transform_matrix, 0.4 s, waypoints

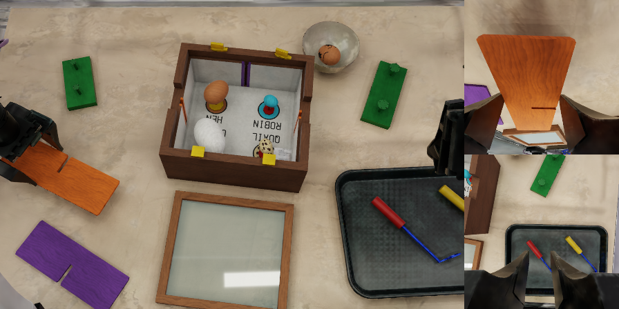R 275 -311 242, 70 4 -71, 7 -100 1, 29. L 334 364 54, -4 -2 -100, 89 -46 -3, 75. Camera 0 2 855, 40 0 -92, -1 -100 0
right matrix: 0.711 0.068 0.700 0.275 0.052 -0.998 0.044 -0.311 0.701 0.005 -0.713 0.242; gripper: 0.029
left matrix: 0.460 0.887 -0.041 0.334 0.887 -0.461 -0.019 0.364 -0.035 -0.028 -0.999 0.054; gripper: 0.075

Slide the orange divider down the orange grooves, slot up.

right matrix: 0.708 0.110 0.697 0.276 0.070 -0.994 0.086 -0.300 0.702 -0.012 -0.712 0.248; gripper: 0.030
left matrix: 0.449 0.873 0.189 0.298 0.893 -0.436 -0.107 0.307 -0.011 0.217 -0.976 0.091; gripper: 0.064
